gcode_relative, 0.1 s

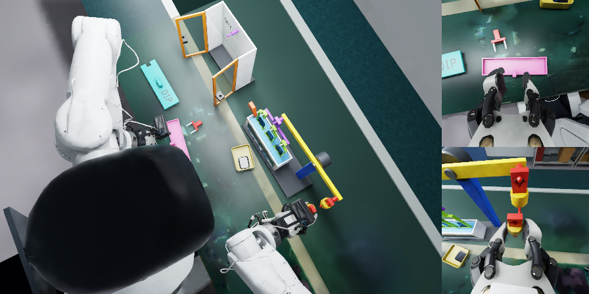R 447 -152 209, 94 6 -33, 7 -100 0, 32. L 146 277 64, 70 -11 -70, -15 -99 0, 35. Camera 187 -75 1213, 10 21 -97, 90 -45 0

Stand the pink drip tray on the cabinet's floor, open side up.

T1 G91 G1 X0.0 Y0.0 Z0.0 A0.0 B0.0 C0.0 S0.0
T2 G91 G1 X0.0 Y0.0 Z0.0 A0.0 B0.0 C0.0 S35.6
